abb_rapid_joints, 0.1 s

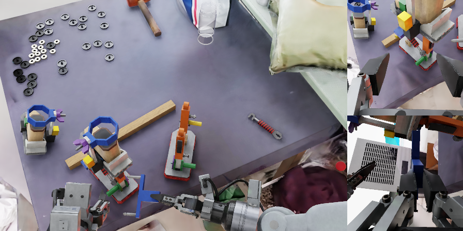R joints -37 26 -48 113 124 17 -22, 407 -36 198, 66 74 -12, 9 -23 -97, 11. L joints -10 -30 60 -136 -98 26 -59, 453 103 270, 72 -25 -65, -42 -90 -12, 62. Camera 107 52 1030, 50 -23 -84, -42 -91 0
T_ROB_R: MoveAbsJ [-37.1,26.3,-48.4,113.1,123.5,16.6,-21.8], vmax, fine, tool0;
T_ROB_R: g_MoveTo 11.0;
T_ROB_L: MoveAbsJ [-9.8,-29.8,60.1,-136.4,-98.3,25.8,-58.5], vmax, fine, tool0;
T_ROB_L: g_MoveTo 62.0;

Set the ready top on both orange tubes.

T_ROB_R: g_MoveTo 0.0;
T_ROB_L: MoveAbsJ [-7.4,-27.6,63.4,-135.3,-87.0,22.0,-56.7], vmax, fine, tool0;
T_ROB_L: g_MoveTo 62.1;
